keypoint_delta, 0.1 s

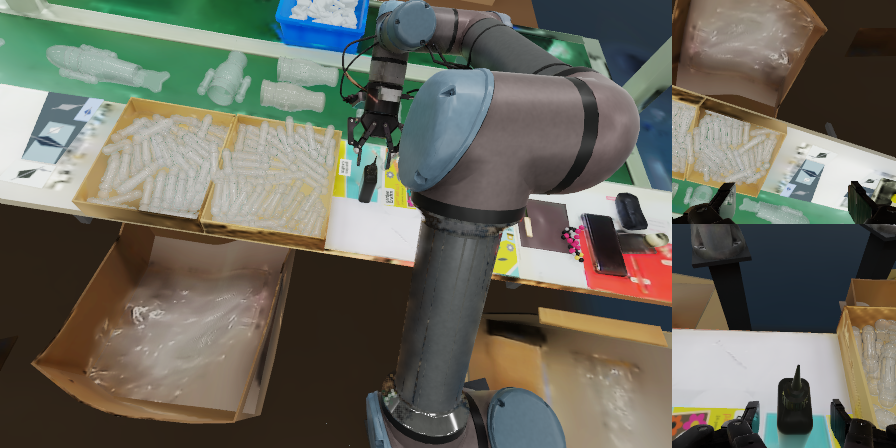R 154 656 529, -5 76 -65, -100 0 7, 60. L -423 333 216, -12 87 47, -97 0 -23, 88. Camera 757, 9 87 49, 99 -11 0

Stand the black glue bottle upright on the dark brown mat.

R497516487502500500502500499
